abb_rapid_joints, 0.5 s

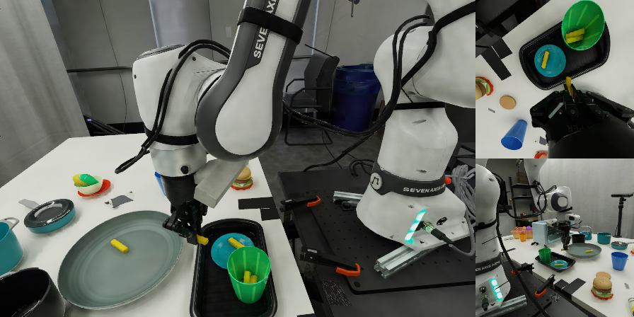R joints 5 10 -1 -148 -1 158 33, 441 30 86, -1 -1 -100, 46 89 -1, 12. Camera 365 380 449, -5 -88 -48, -100 8 -4
MoveAbsJ [5.1,10.4,-1.1,-147.9,-0.8,158.4,33.0], vmax, fine, tool0;
g_MoveTo 11.6;

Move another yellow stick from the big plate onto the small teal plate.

MoveAbsJ [6.3,8.2,-2.1,-158.9,1.4,167.6,44.5], vmax, fine, tool0;
g_MoveTo 0.2;
